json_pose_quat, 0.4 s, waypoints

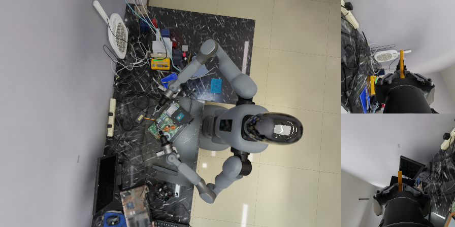R 563 13 271, 45 89 8, 18 -1 -98, 11. L 528 28 266, 53 -85 10, -18 0 98, 13. Camera 415 42 1419, 1 -7 -100, -99 -14 0
{"right": {"position": [0.563, 0.013, 0.271], "rotation": [0.697, -0.671, 0.105, -0.229], "gripper": 0.011}, "left": {"position": [0.528, 0.028, 0.266], "rotation": [0.694, 0.659, 0.135, 0.256], "gripper": 0.013}}

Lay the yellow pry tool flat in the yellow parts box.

{"right": {"position": [0.542, -0.086, 0.243], "rotation": [0.604, -0.758, 0.083, -0.231], "gripper": 0.004}, "left": {"position": [0.488, 0.156, 0.244], "rotation": [0.583, 0.740, 0.150, 0.299], "gripper": 0.027}}
